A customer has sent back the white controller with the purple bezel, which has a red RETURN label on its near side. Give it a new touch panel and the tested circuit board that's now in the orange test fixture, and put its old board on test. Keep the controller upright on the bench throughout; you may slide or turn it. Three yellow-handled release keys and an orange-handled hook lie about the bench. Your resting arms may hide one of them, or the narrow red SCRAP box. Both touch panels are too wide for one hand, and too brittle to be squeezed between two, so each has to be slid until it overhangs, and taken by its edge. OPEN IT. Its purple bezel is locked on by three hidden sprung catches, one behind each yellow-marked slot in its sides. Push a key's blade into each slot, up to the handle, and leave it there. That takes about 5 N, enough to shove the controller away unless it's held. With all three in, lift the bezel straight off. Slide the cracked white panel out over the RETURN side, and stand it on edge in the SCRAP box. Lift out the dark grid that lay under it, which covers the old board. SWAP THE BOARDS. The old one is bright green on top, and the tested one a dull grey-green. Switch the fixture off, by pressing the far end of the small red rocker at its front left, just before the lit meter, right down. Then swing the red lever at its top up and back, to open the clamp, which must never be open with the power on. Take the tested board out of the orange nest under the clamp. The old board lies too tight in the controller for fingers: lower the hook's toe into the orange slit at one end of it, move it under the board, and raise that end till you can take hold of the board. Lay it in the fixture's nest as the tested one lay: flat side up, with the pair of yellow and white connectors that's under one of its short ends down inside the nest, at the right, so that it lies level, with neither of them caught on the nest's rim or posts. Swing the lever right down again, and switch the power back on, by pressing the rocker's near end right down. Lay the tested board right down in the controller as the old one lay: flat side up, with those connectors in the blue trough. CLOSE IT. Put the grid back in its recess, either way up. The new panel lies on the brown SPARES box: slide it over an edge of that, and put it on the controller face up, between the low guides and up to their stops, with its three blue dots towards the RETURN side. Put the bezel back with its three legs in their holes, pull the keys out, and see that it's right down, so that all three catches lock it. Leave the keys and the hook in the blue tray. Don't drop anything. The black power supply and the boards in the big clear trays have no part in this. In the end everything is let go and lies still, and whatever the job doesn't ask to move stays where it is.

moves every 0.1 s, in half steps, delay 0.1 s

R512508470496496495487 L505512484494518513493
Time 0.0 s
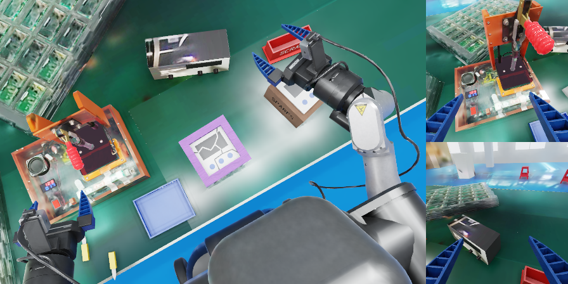C581 R535702347431526567570504571102e599693234 L413703251481557580597500523102e466694154

R524516437494492491487 L510524469489538526493
R535530404485488486473 L506542448483554536484e460438412
R540542384478484482479e576444434 L506548440479568546487e447424411
R533548377472482481469e575438443 L507558434477574545482
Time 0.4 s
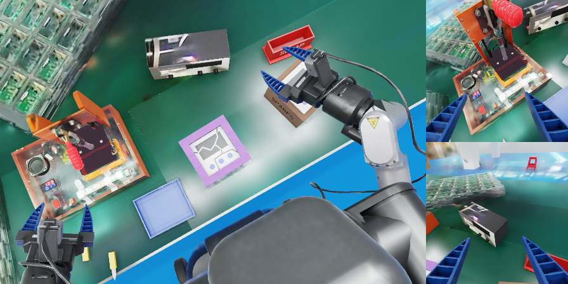C581 R540707330428538558564506576071e606688226 L415710242496562578594529481084e460686144

R523558371468480480478 L506554440481576542488
R503558373465480484469 L508556441483576543482
R491562377463480484479 L510554445484576542488
R474562381467478485469 L516556447485576540482e451446480
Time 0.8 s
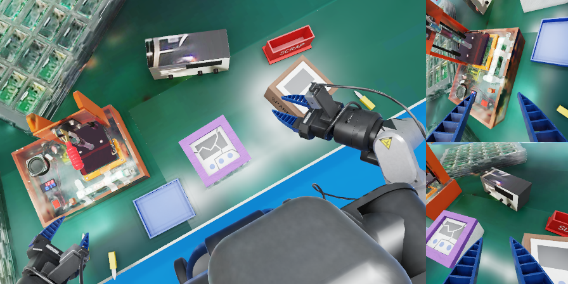C581 R542720303427559535554519582032e615679218 L417721231516574566552550431062e450676137

R463560384472478488478 L517556449487576541487e453442481
R448560386477478491478 L523562444486578543482
R441560389482478491488 L523560446486578543488
R429558393490478494500 L526562450487578541492
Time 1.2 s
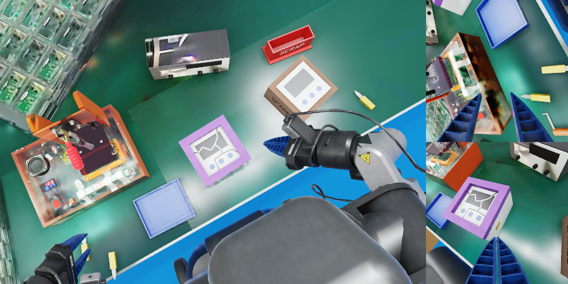C581 R533733281430570513544528586000e614679215 L421733220523586546486550414039e443667134

R423560396497476493500 L526562453488578542500e479466492
R413562409513474494500 L525564455488578542500e482468491
R407564422525472494500 L528568454488580542500
R418554446529476494500e471512487 L523568462490580543500
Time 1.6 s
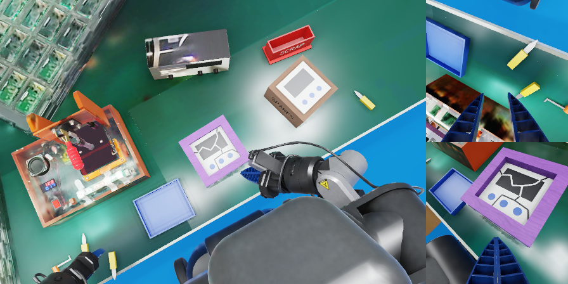C581 R517747264433574508528515595000e607682210 L425746211514595527426528439036e440663134

R432544473535480493500e482510498 L519568465488580542500
R463522487521486496500 L514558473491566534500
R482502487 L509546485494552525500
L506524494497528512500
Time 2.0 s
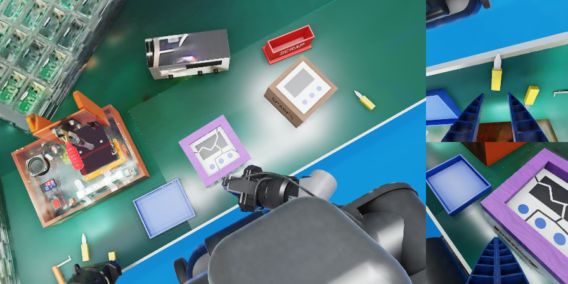C581 R509752261434574513520500598000e604684209 L427758205498598518402502482036e440663134

Re508500510 L504506498498506503500
Re508500510 L497500501
hold
hold
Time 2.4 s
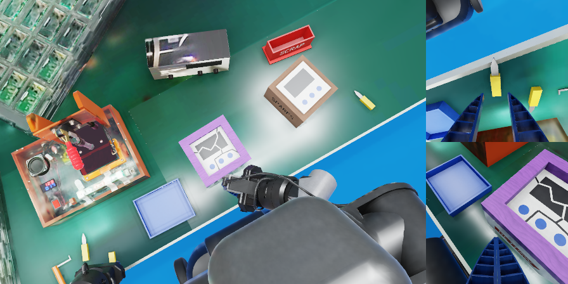C581 R509752260434574513520500598000e604684210 L427759205497598517401500485036e440664134

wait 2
R497500505 L500522504500498500494
R491500511 L500542507500498500494
R489498514 L501536505
R490496517e503510525 L501526503
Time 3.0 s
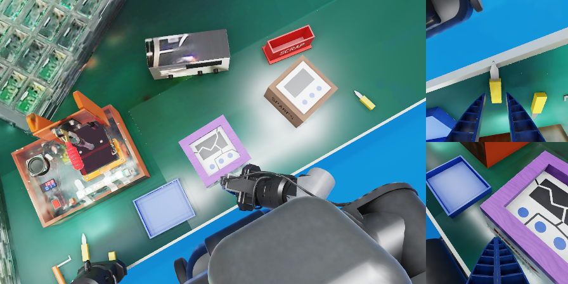C581 R507752262434574513519500598000e604685212 L427765206497599517401500484031e441667136

R495498511e510506525 L499516502500500500493
L501510503501500498493
L499504502502500501472
L500502500500500500475
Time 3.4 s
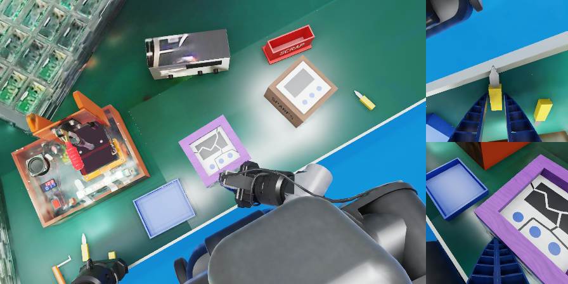C581 R507752263434574513520500598000e604686215 L427767206497598517401500484016e441669136

L501500498500500500484
L501500498500500500485
L501500498500500500485
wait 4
L500486500
L500470500
L509426512498480492490
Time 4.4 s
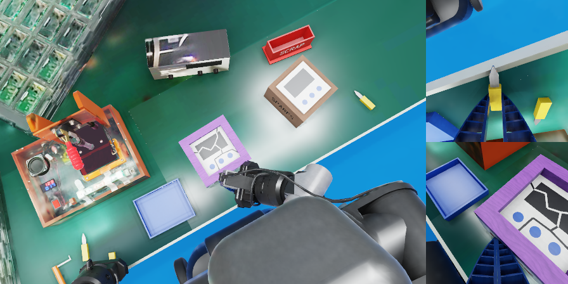C581 R507752263434574513520500598000e604686215 L428764206497598518401500484016e441667136

L520390521497458482490
L524386552500454481490
L530398570498452480490
L535414596499452478490e425508576
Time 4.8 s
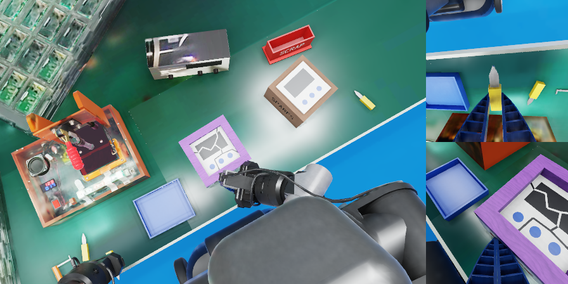C581 R507752263434574513520500598000e604686215 L434743213507599514415513450016e435666141

L538426610497454477490e417506597
L542442612495460478490
L545452619496458476490
L549464624495458478490e446498626
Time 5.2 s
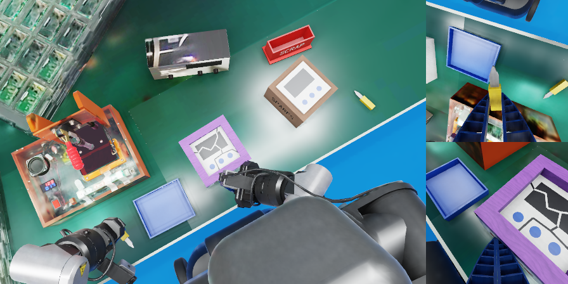C581 R507752263434574513520500598000e604686215 L444731236521597515443524422016e423670161

L547472622493460481490e460496630
L552482623493462481490
L555488625490462482490
L555496625488462485490e511504631
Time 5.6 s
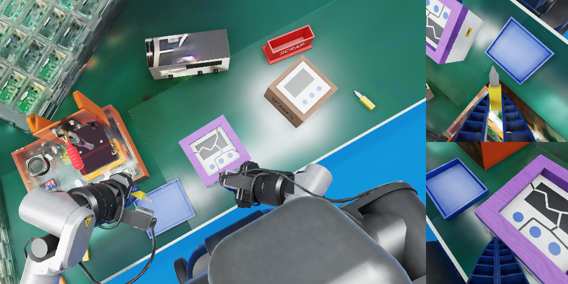C581 R507752263434574513520500598000e604686215 L454728260530594515474523406016e419672187

L553502624487462487490
L550516622485460491490
L547526622484460495490
L541544614479458504490e559476625
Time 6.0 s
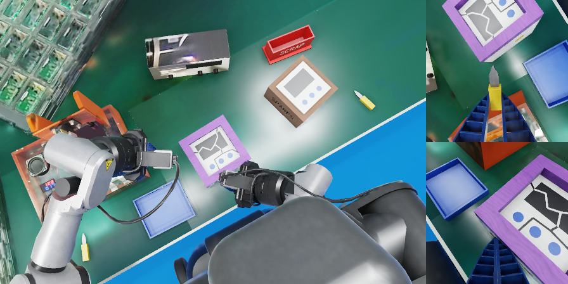C581 R507752263434574513520500598000e604686215 L465731285532594514506513401016e428673213

L531556610477456511490e572462628
L508558582481466519490
L500554558485476521490
L497530528492488514490
